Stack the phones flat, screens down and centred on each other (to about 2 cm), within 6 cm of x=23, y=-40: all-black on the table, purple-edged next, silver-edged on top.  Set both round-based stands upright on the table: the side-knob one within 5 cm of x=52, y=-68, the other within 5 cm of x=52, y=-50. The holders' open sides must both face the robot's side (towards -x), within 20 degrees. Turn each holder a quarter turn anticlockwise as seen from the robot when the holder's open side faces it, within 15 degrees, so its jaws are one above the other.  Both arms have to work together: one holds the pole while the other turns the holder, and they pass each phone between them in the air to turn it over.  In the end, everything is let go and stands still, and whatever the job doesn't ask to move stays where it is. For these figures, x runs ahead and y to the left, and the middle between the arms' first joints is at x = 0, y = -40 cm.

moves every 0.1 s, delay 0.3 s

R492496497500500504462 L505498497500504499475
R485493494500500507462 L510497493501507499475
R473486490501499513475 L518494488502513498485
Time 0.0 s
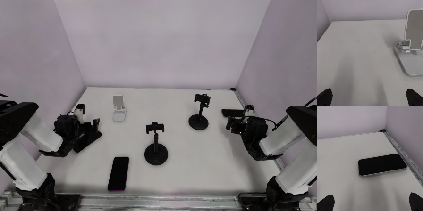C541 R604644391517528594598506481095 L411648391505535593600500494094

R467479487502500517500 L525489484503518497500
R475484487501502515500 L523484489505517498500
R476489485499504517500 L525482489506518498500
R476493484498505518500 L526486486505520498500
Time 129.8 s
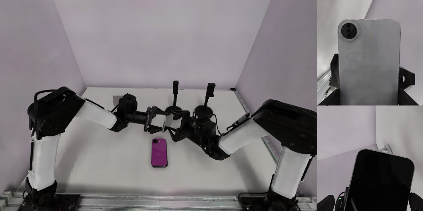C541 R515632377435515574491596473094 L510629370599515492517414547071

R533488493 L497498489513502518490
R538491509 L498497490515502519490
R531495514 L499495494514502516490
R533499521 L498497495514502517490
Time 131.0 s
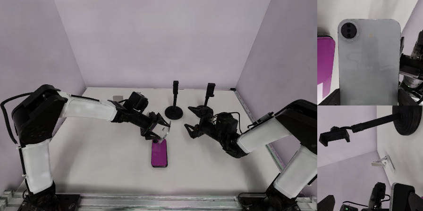C541 R536630382436515575490596472094 L508638363578563497561426530071

R502498500 L489495491516502526490
R503498501 L488496492516502526490
R503498501 L488499492515502526490
R503498501 L487504492514501527490
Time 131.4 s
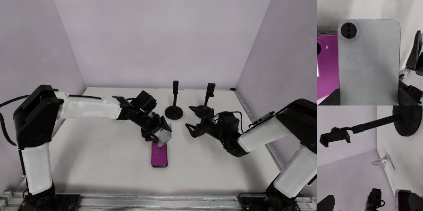C541 R536630382435515574491596472094 L508639358561579503577439519071

R501498500 L485510492513501529490
R500498500 L485516492513501531490
R501498500 L483521492513501532490
R501498500 L482522493513500532490
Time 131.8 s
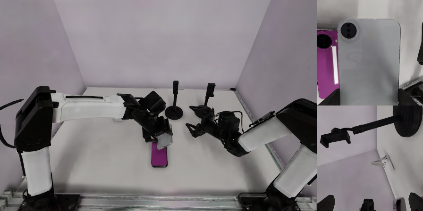C541 R537630383434515574491596473094 L508637354545588513588454510071

L481520495513500531490
L481517497513500530490
L481520499512499527490
L480523500510498524490
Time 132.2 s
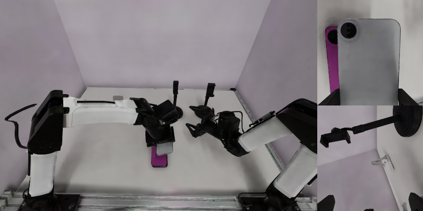C541 R537630383434515574491596473094 L508643350523595521597476503071

L481525502508498518490
L483523505506497514490
L486519506505498510490
L487515506504498508490
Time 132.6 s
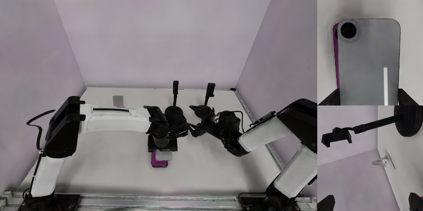C541 R537629383434514574491596473094 L507650347506596528600494500071

L487517504504498508490
L487518504503498508490
L487519504503498508490
L487518503503498508490
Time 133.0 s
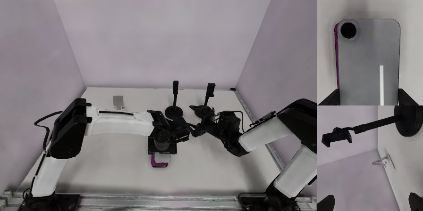C541 R537629383434514574491596473094 L506652348504596529600496501071

L487517503503499508490
L487517503503499508490
L487516503503499508490
L487515503503499508490
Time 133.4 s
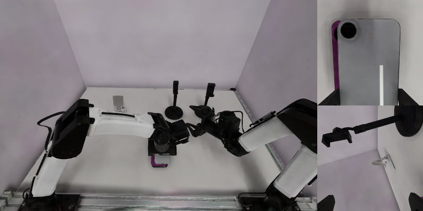C541 R537629383434514574491596473094 L506655348504596529600496501071

L487513503503499508490
L487511503503499508490
L487510503503499508490
L486510503503499508490
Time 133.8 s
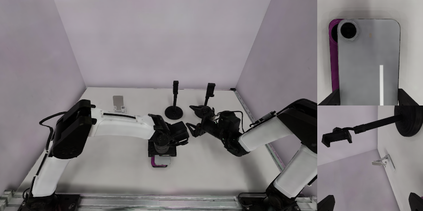C541 R537629383434514574491596473094 L506657348504595530600496501071

L486510502503499509490
L486509501502499508490
L489506500501499506490
L492503498499499504490
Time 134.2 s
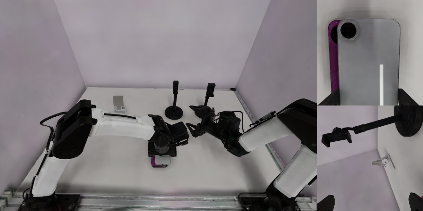C541 R537629383434515574491596473094 L506658349502595531600497501071

L494502498499499503490
L496502498
L498502498
L499501498
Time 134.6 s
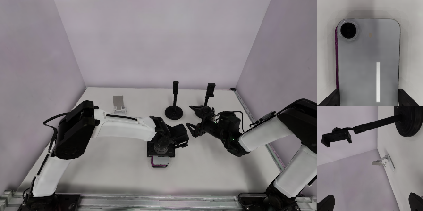C541 R537629383434515574491596473094 L504659349498594533600501502071

L499501498
L499501498
L499501498
L500501498
L500501498
L500501498
hold
L500501498
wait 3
L501501499499501500517
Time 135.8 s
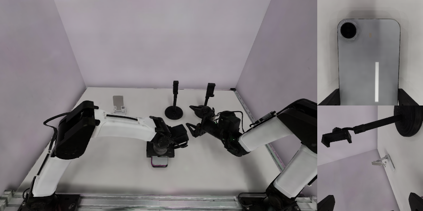C541 R537629383434515574491596473094 L503659349497594533600502503071

L501501500499501500517
L501501500499501500515
L504496502
L507492504502500496500
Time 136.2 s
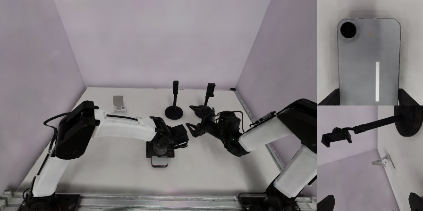C541 R537629383434515574491596473094 L502660348495595531600504503087

L507492505502500496500
L506492504502500496500
L506492504502500496500
L505489504502500497500
L504485504502500497500
L503479503
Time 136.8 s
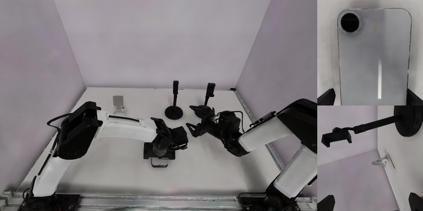C541 R537629383434515574491596473094 L502661348494595530600505502087

L501474502
L500465502
L498457501
L497446497
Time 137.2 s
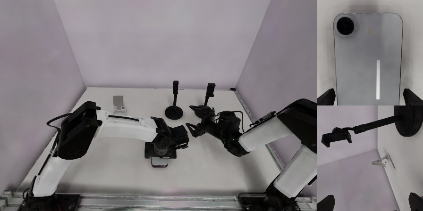C541 R537629383434515574491596473094 L504659348496595531600503502087

L495440492
L492439486
L490441481
L488452481500500503500
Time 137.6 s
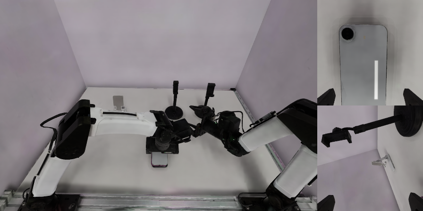C541 R537629383434515574491596473094 L506648349499595532600500502087

L486461484500499504500
L485475490500498504500
L486484495500497504500
L488490498500497503500
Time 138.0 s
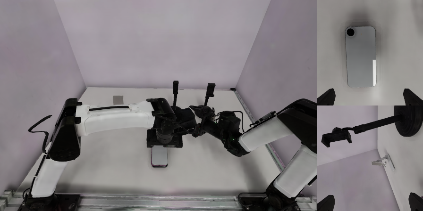C541 R537629383434515574491596473094 L507633344501595532600499500087

L491493499
L493494500
L494494500
L495494500
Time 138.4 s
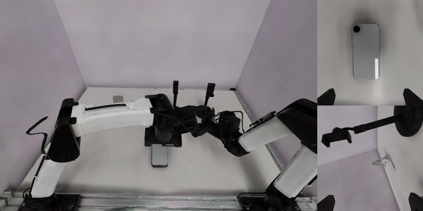C541 R537629383434515574491596473094 L505631343498595531600502501087

L497494501
L498495501
L499495501
L500496501
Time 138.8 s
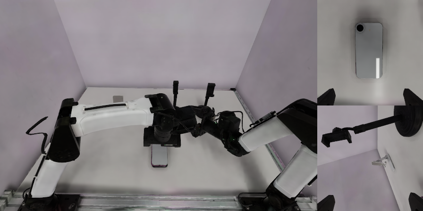C541 R537629383434515574491596473094 L504631343496595531600504502087

L500497501
hold
hold
hold
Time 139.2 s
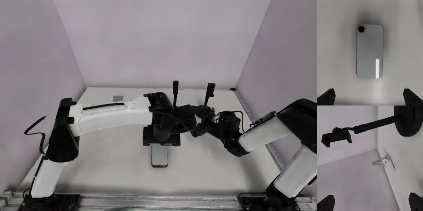C541 R537629383434515574491596473094 L504629343497595532600503503087

hold
hold
hold
hold
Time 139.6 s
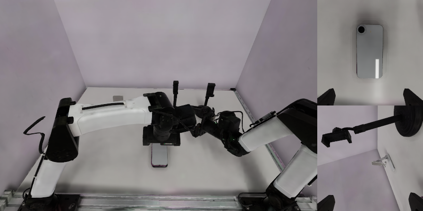C541 R537629383434515574491596473094 L504629343497595532600503503087

hold
hold
hold
hold
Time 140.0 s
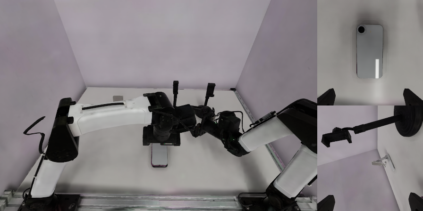C541 R537629383434515574491596473094 L504629343497595532600503503087

hold
hold
hold
hold
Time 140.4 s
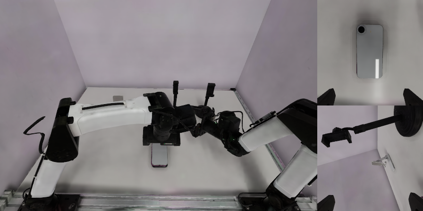C541 R537629383434515574491596473094 L504629343497595532600503503087

done
